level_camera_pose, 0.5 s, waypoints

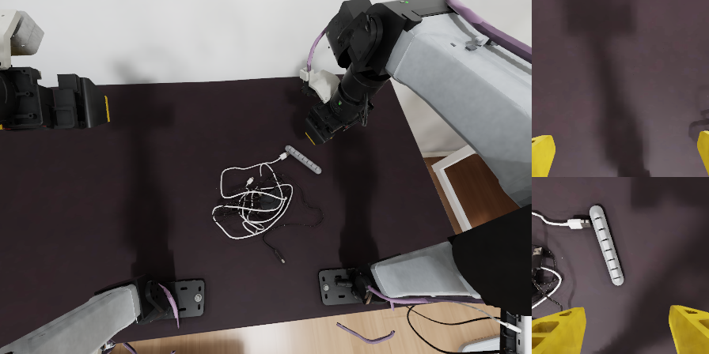R 149 400 278, -5 99 11, 82 -3 57, 55. L -284 261 199, -4 90 44, 100 0 9, 94. Camera 553, 3 93 38, 100 -3 0
R537600319495599511582497557055 L429565300496590544600500509094

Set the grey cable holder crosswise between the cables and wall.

R531623322501600498566500575052
